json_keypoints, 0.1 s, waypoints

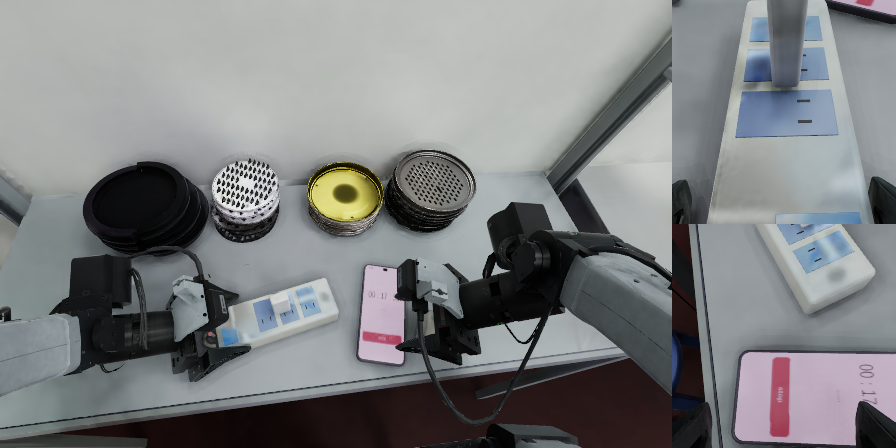R 192 -143 87, 10 68 -72, 98 -21 -6, 72. L 234 104 27, 20 -83 -53, -97 -23 0, 84. Camera 59 1 561, 53 -12 -84, -12 -99 6
{"right": {"points": [179.6, -225.2, 174.2, 147.0, -133.9, 89.9, 236.6, -152.9, 84.7]}, "left": {"points": [209.7, 203.5, 89.8, 183.3, 92.1, 26.6, 284.3, 116.5, 26.8]}}

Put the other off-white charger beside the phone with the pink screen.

{"right": {"points": [214.2, -197.5, 173.3, 175.1, -105.1, 92.8, 267.0, -115.1, 89.9]}, "left": {"points": [208.4, 187.5, 91.1, 180.8, 76.4, 28.1, 281.5, 100.8, 26.1]}}
